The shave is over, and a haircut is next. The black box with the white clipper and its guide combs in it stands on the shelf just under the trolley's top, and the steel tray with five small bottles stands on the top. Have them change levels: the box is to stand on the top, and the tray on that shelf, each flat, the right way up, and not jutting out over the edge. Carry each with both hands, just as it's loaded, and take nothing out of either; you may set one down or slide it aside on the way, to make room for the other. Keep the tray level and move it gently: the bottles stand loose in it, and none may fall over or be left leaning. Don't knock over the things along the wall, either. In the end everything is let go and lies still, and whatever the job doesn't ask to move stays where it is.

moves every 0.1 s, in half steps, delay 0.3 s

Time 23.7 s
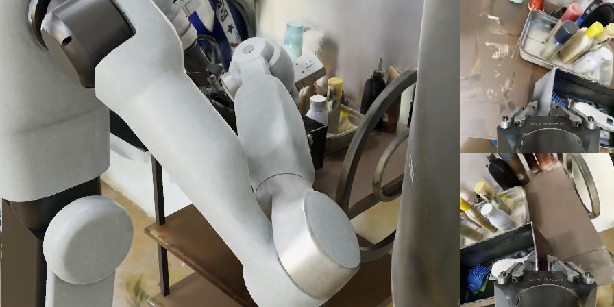C531 R535658521532579552544536418019e517618392 L501659561552585512573464441020e392579609

R504506508 L504506514
R504506508e507496504 L504506514
R504506508e509494505 L504506514
R505504507501500498490 L505506512501500498490
R505504507 L505506512
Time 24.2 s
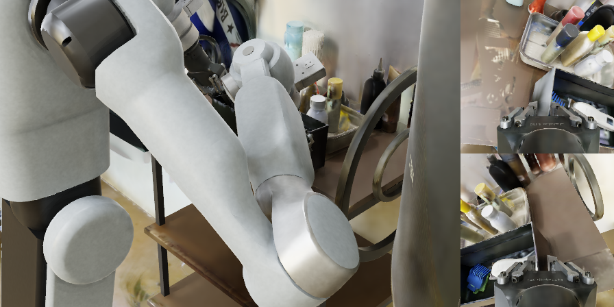C531 R536659523533578553544537418019e518620394 L502660563552584513572464440020e391579609

R504506508 L505508512
R503504505 L504506511
R502504504 L504506508
R502506501 L502508507
R500508500 L500510506
